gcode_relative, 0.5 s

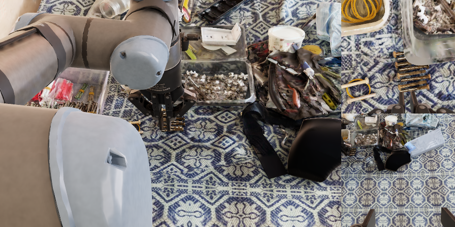R 375 -305 470, 47 1 -88, 1 -100 -1, 88. L 711 29 35, -9 -5 -99, -8 -99 6, 12. Camera 158 -8 769, 62 3 -79, 3 -100 -1

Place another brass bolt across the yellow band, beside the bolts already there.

T2 G91 G1 X-0.2 Y-6.0 Z0.0 A1.0 B0.7 C6.3 S11.5
